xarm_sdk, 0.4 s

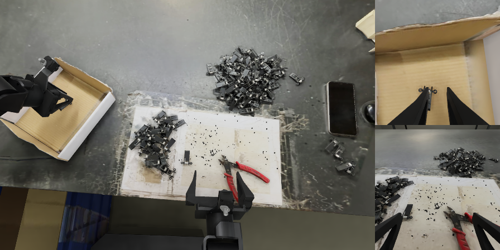R 439 -226 82, 93 0 -37, 0 -100 -1, 99. L 651 204 48, 36 -27 -89, -60 -80 1, 25. Camera 408 -160 600, 29 1 -96, 3 -100 -1
right.set_servo_cartesian([439.3, -226.3, 82.1, -178.6, -68.2, -1.3])
right.set_gripper_position(841)
left.set_servo_cartesian([650.8, 203.7, 48.4, 179.7, -26.7, -36.8])
left.set_gripper_position(210)

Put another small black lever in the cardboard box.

right.set_gripper_position(840)
left.set_servo_cartesian([626.8, 172.9, 95.9, 182.0, -23.8, -48.2])
left.set_gripper_position(218)
